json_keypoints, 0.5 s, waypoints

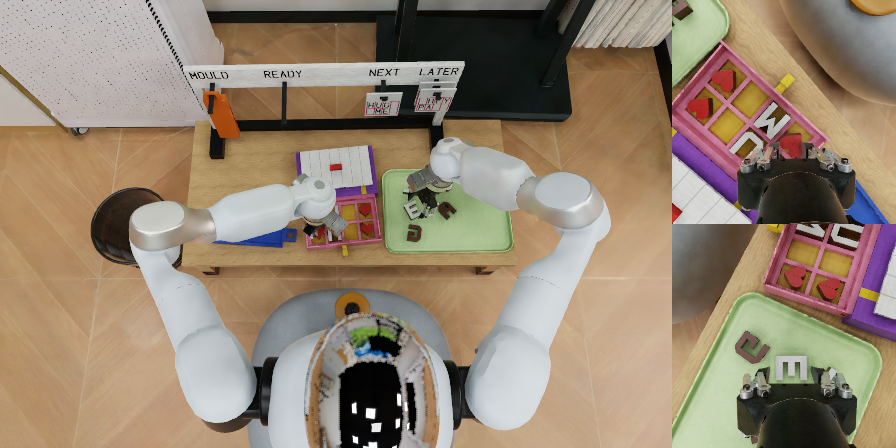R 490 -190 252, -8 16 -98, 90 44 0, 61. L 419 91 257, 2 0 -100, -76 65 -1, 33. Camera 32 32 1584, 29 1 -96, 0 -100 -1
{"right": {"points": [499.8, -208.8, 370.6, 454.0, -207.6, 252.6, 526.5, -172.4, 252.4]}, "left": {"points": [417.0, 90.2, 377.0, 399.3, 107.8, 256.7, 439.4, 73.3, 257.4]}}

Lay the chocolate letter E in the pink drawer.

{"right": {"points": [499.6, -208.6, 357.5, 455.0, -206.9, 239.4, 525.9, -172.6, 239.4]}, "left": {"points": [416.8, 90.8, 367.0, 403.1, 104.9, 246.8, 434.9, 77.5, 247.2]}}
